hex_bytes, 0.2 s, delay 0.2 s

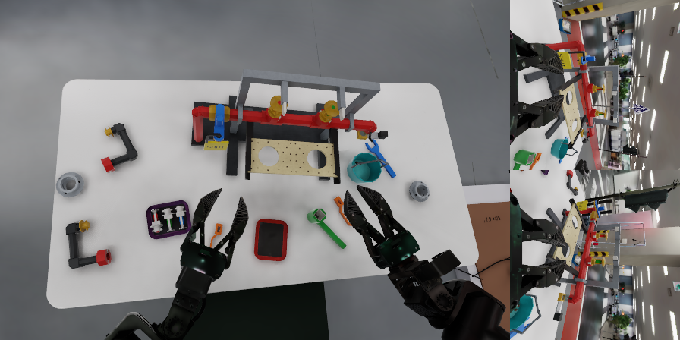R 327 637 128, -45 17 88, 89 0 46, 26. L 52 637 112, 36 17 92, 93 -1 -36, 42. Camera 850, 16 95 25, 99 -16 0

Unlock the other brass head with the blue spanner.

7F681D7F77FA7F97F4B6B7F97FC7FE8008008008D2
